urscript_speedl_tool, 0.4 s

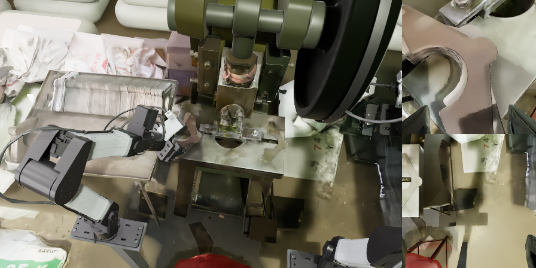R 430 569 407, 6 88 47, 99 2 -17, 98. L -82 827 528, 57 72 39, 58 -1 -81, 65. Camera 874, 0 82 57, 100 0 0

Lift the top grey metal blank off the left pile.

speedl(in_tool([0.000, 0.000, 0.000, 0.00, 0.00, 0.00]), a=5) # right
rq_move(0) # right
speedl(in_tool([-0.007, 0.002, 0.010, 0.00, -0.01, 0.00]), a=5) # left
rq_move(89) # left
